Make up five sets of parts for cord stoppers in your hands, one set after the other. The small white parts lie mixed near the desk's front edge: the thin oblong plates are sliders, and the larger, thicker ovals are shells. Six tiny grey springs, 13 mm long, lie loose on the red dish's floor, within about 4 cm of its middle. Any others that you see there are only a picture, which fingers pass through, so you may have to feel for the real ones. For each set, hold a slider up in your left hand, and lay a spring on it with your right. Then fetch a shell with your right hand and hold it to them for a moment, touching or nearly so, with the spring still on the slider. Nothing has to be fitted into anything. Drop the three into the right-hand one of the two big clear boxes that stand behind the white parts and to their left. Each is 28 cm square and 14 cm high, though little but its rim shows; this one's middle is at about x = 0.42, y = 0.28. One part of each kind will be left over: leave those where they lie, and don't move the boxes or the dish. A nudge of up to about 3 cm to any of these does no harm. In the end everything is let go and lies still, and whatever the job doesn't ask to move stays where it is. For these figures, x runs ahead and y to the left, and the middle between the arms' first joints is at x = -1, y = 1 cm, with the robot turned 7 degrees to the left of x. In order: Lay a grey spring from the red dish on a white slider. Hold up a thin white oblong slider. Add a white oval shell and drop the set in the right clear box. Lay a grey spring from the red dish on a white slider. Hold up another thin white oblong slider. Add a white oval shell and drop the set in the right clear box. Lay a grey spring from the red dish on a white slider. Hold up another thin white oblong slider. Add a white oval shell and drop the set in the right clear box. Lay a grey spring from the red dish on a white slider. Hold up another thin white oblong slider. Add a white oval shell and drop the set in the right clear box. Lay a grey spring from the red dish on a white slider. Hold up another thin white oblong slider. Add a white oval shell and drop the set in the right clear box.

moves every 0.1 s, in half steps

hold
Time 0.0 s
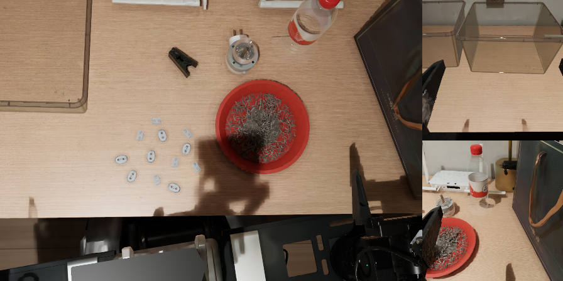C581 R578654263488507599599499512111 L421654239497506600600499503111

L500498502497502496500
L501494506493502493500
L505492511489506492500
L504490517485506490500
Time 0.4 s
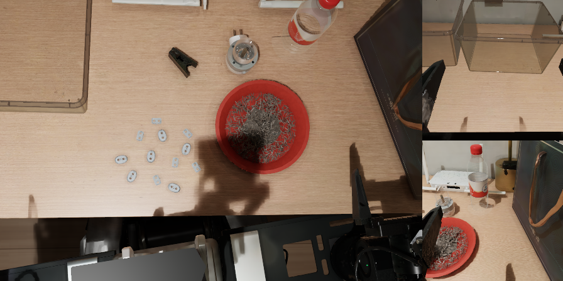C581 R578654263488507599599499512111 L421652240498510600600496502111

L507490521481508487500
L510492528476510487500
L513492536474510486500
L519496543469512488500
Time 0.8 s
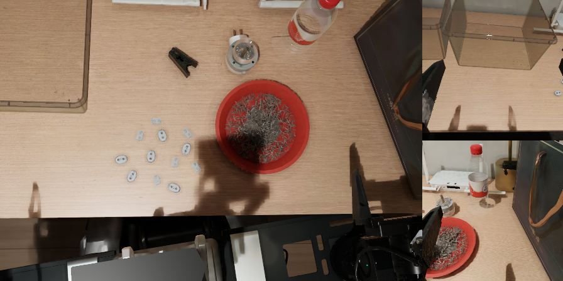C581 R578654263488507599599499512111 L422650244504520598599488499111

L522500549467512490500
L529504556465512489500
L534514563463512491500
L552522567460516495500
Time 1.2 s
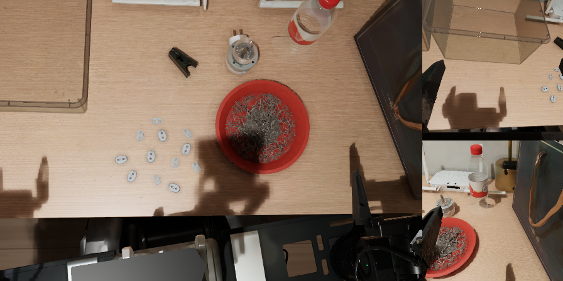C581 R578654263488507599599499512111 L426648255511539591598480497111

L566532567460518497500
L578540569462518499500
L584552566461516503500
L593560561463516507500
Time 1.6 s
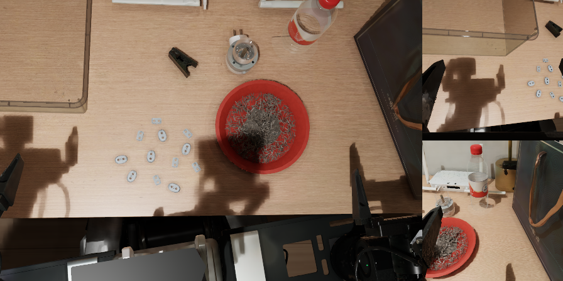C581 R578654263488507599599499512111 L439653268519557580597477494111

L600570554462516511500
L607580543464516513500
L611590533468516514500
L610596519472516516500
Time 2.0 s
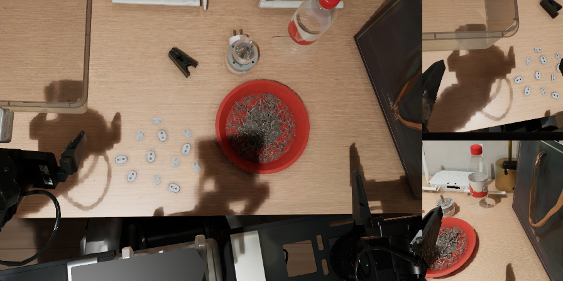C581 R578654263488507599599499512111 L457665276520572567598482491111

L608600508473514519500
L605600498477514519500
L599600487479514519500
L590598478482514518500
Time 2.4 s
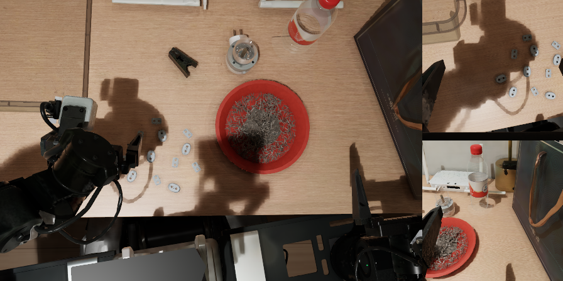C581 R578654263488507599599499512111 L473678278517580558598489487111

L580590474486514516500
L566582472490510517500
L556572473492508515500
L546562474492508511500
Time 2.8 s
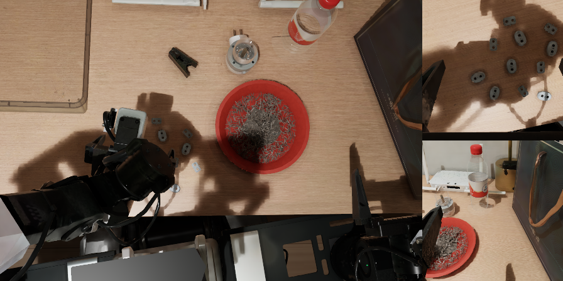C581 R578654263488507599599499512111 L486693273512585551598498481111

L533548478495506507500
L518530484497504506500
L509514491
L504506497
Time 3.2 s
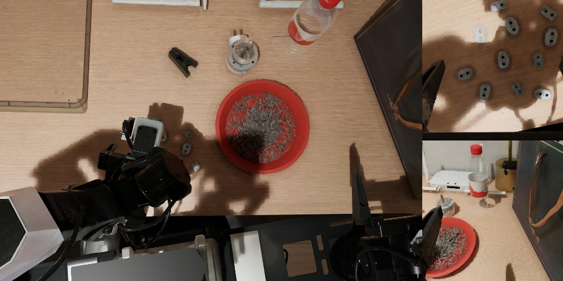C581 R578654263488507599599499512111 L489698271510587549598501478111

hold
hold
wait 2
R497500504494498497500
R495500507488496496500
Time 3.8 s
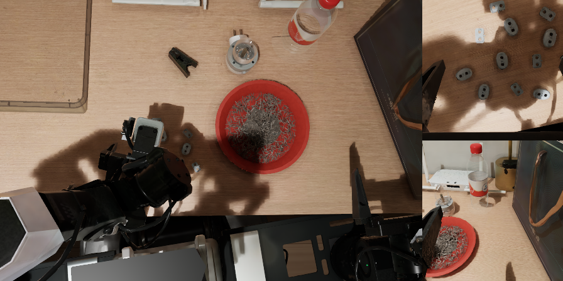C581 R578654264487509599599499513111 L489698271510587549598501478111

R490500511485494494500
R488500515479492491500
R485502520475490489500
R481502524471486488500
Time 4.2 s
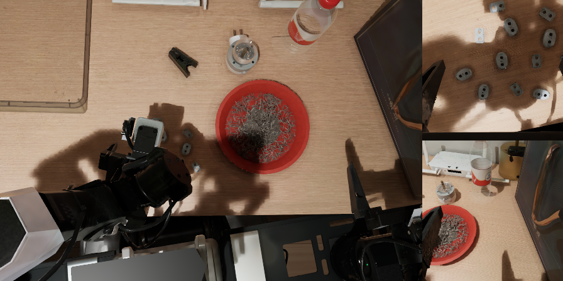C581 R576654266485521597598495517111 L489698271510587549598501478111

R476506527466484485500
R469508532464480483500
R469512536462480481500
R463520537460478481500
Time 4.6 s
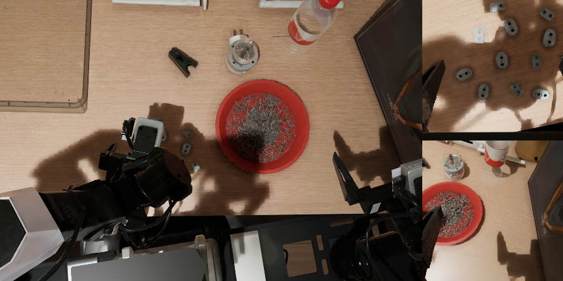C581 R570656272476548584594490533111 L489698271510587549598500478111

R459526539460478479500
R451532538459474474500
R447540537459472474500
R445546537459470474500
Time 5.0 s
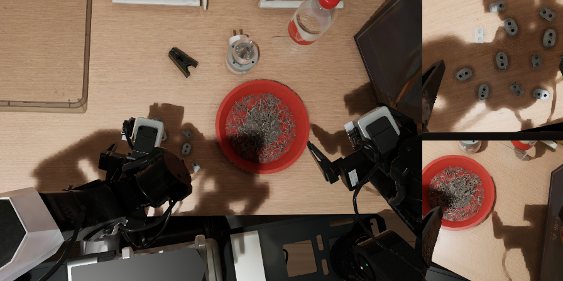C581 R561663280474573563584486552111 L489698271510587549598500478111

R443554533459470472500
R440558526461470473500
R439564520463470473500
R442568514465472473500
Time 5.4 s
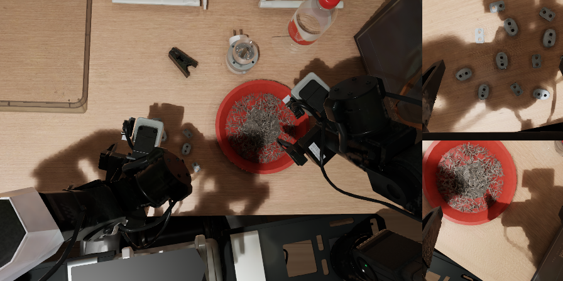C581 R550674284478590537569488571111 L489698271510587549598500478111

R446570509467472473500
R449570503469472474500
R454568500471474476500
R458566494475476478500
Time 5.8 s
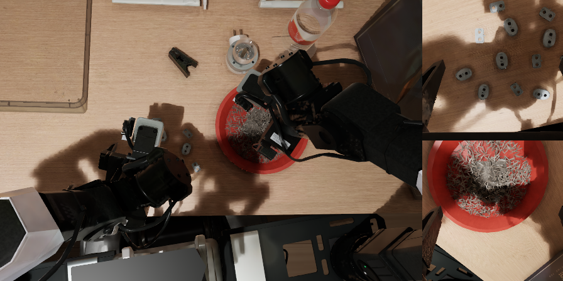C581 R542686285488598516555493583111 L489698271510587549598500478111

R465560491478478481500
R471552490482482483500
R477544491485486488500
R483532494489488490500
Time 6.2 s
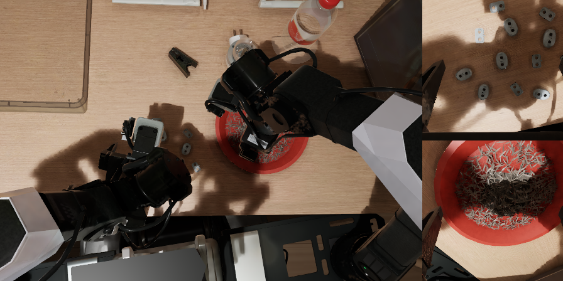C581 R536697283498600502543499590111 L489698271510587549598500478111

R491520495493492493500
R494508499
hold
hold
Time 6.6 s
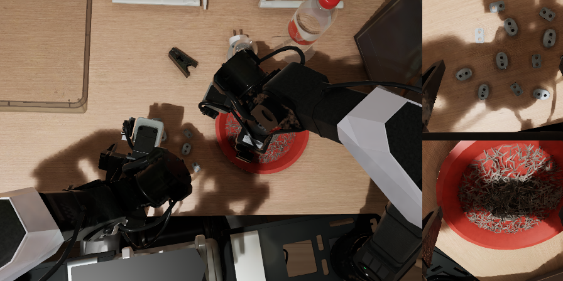C581 R535698282500600499541501591111 L489698271510587549598500478111

hold
hold
R495512507500500500460 L485510510508500497460
R490522513500500500460 L474520517517500496460
R490524513500500500460 L466524514514498500460
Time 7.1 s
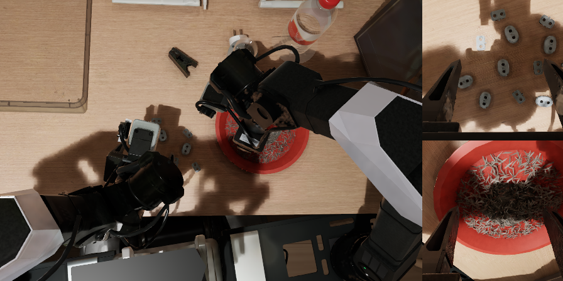C581 R534700283500600499541501591079 L489699272514583555597499477079

R495522509500500500460 L474526513510498499460
R497518508500502500460 L484526514508498499460
R497516504500502500476 L485528510506498501471
R500514502500500500491 L487526508504500503487
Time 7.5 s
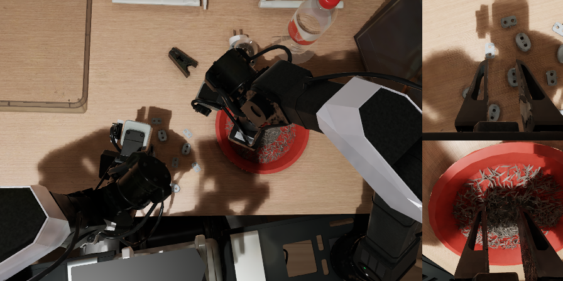C581 R533704285500600500540500592028 L486703275515578561598498478024

R500514502 L489522507504500503500
R502514502 L491520509
R502514502 L489520507504500503500
R502512502 L489520507504500501500
